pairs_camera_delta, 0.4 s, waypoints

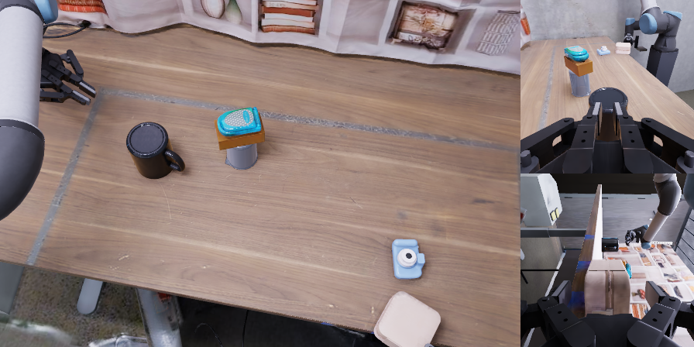R 307 345 966, -82 -52 24, 1 -44 -90, 85. L -365 -165 1040, 84 52 13, -44 80 -40, 15. Camera 1045, 0 -45 -90

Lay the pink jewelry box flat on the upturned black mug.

R: position x=-20 y=-12 z=+5 grip=-11 | L: position x=+0 y=+0 z=+0 rotation rx=+0.0 ry=+0.1 rz=+0.0 grip=-1
